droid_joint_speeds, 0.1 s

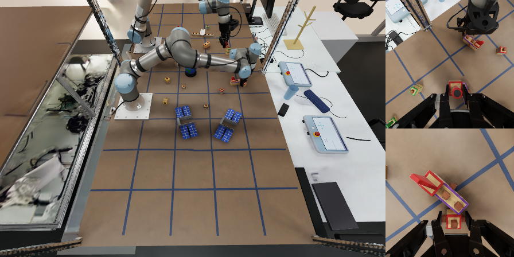R joints 96 -29 45 -107 -91 -138, 838 -168 19, 0 0 -100, 59 81 0, 54. L joints -104 -120 -78 -60 86 22, 685 46 207, 20 -13 -97, -58 -81 -1, 31. Camera 434 -1131 991, -1 49 -87, 100 -1 -1

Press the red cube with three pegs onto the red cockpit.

[0.00, -0.13, -0.13, 0.26, 0.01, 0.00, 0.84, 0.00, 0.00, 0.00, 0.00, 0.00, 0.00, 1.00]
